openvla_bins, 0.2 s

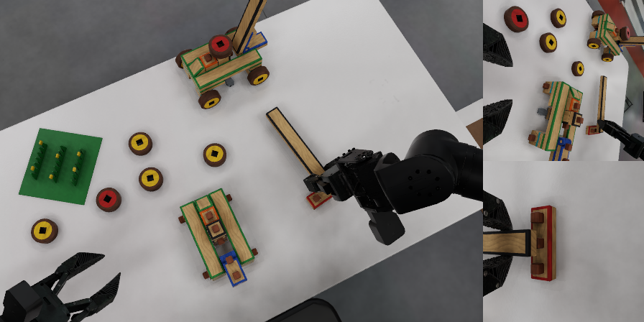R 167 26 1008, -22 -3 97, -83 53 -17, 31. L -247 198 873, 57 -38 72, 71 67 -21, 44. Camera 1004, 0 -31 -95

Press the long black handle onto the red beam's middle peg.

127 128 128 128 128 128 0 128 128 128 128 128 128 123
